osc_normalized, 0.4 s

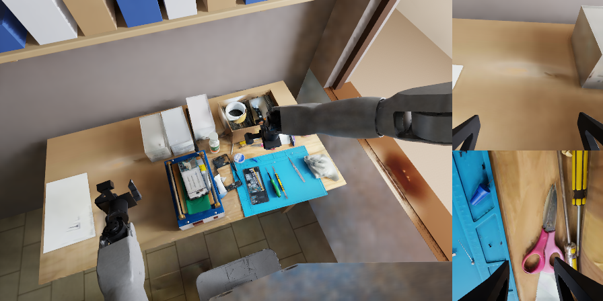R 567 -272 58, 8 -1 -100, 98 -16 8, 41. L 549 338 121, 89 6 -44, 7 -100 0, 89. Base. Head -18 62. Camera 178 37 915, 43 -14 -89, -32 -95 -1

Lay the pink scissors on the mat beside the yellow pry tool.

[0.059, 0.008, -0.090, 0.011, 0.013, 0.019, 0.05, 0.000, 0.000, 0.000, 0.000, 0.000, 0.000, -0.98, 0.000, 0.000, 0.000, 0.000, 0.000]
